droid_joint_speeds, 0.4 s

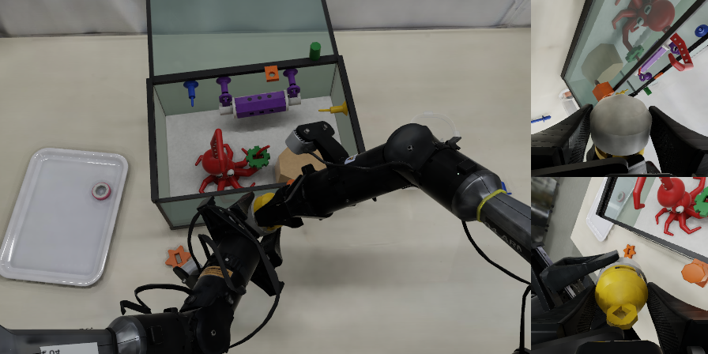R joints 27 92 -57 58 53 -37, 237 -6 203, -5 75 -66, 49 -56 -67, 52. L joints -74 89 -35 -80 -45 -94, 234 19 182, 80 -34 -50, 60 56 57, 58. Camera 3 4 852, 40 1 -92, -2 -100 -1

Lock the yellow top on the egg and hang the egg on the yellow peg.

[0.00, 0.00, 0.00, 0.01, 0.00, -0.01, 0.89, 0.00, 0.00, -0.01, 0.00, 0.00, 0.01, 0.24]
